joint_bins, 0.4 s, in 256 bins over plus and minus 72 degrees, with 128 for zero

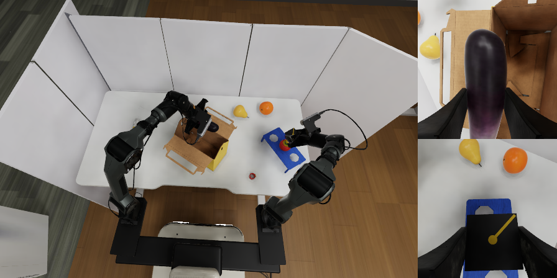R joints -43 89 -57 49 58 -98, 334 -404 199, 56 35 -75, 52 -85 -1, 54. L joints -31 108 -98 -15 63 92, 353 6 238, 16 -40 -90, -83 45 -34, 39. Camera -153 -38 1067, 46 2 -89, 5 -100 1

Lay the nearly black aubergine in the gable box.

128 128 128 128 128 128 111 126 128 129 128 129 128 73
